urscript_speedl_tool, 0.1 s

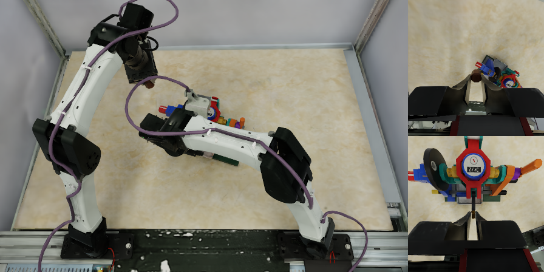R -51 825 437, 26 74 62, 94 -6 -33, 12. L -189 714 587, -1 87 49, 98 -9 18, 26. Camera 953, -3 87 49, 100 4 0

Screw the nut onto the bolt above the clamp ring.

speedl(in_tool([-0.005, -0.001, -0.001, 0.00, -0.02, 0.00]), a=5) # right
rq_move(234) # right
speedl(in_tool([0.000, 0.000, 0.000, 0.00, 0.00, 0.00]), a=5) # left
rq_move(255) # left
